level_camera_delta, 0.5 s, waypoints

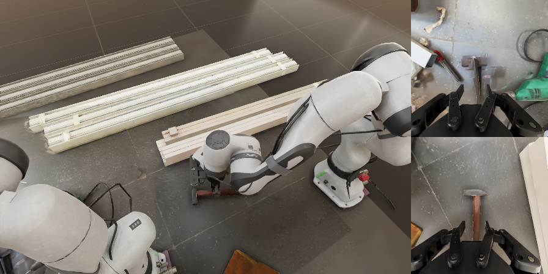R 37 884 354, 0 100 0, -6 0 100, 55. L -747 865 59, -2 100 0, 81 1 58, 63. Camera 979, 0 83 56, 100 0 0

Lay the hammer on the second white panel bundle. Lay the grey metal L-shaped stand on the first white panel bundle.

R501501501500500500501 L492499489500501498499
